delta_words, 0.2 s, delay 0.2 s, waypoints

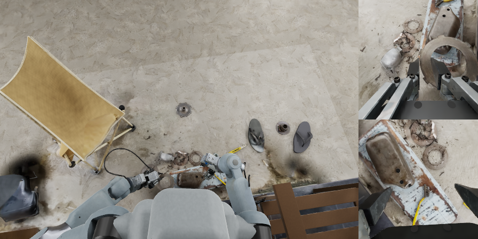R 169 1378 205, -22 97 10, 40 0 92, 101. L -78 1369 155, 61 75 27, 40 1 -92, 19. Camera 1561, 1 94 33, 100 -1 0

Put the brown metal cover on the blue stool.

R right 0 tipaway 0 open 1 L right 58 down 20 away 11 tipnear 1 tipright 1 close 19
